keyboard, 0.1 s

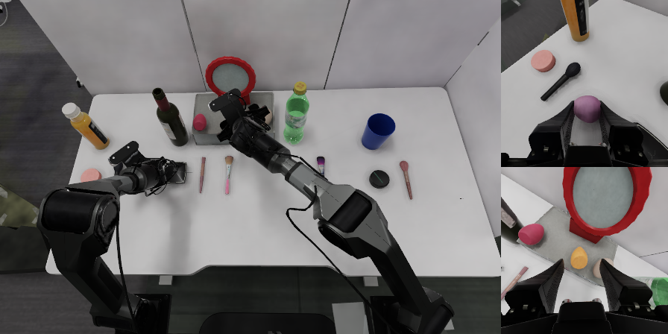R -60 713 489, -14 70 70, 88 -24 41, 62. L -364 826 377, -47 81 36, 71 10 70, 39. Camera 854, -4 90 43, 100 5 0

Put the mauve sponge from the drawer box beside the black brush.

L> r1 x5
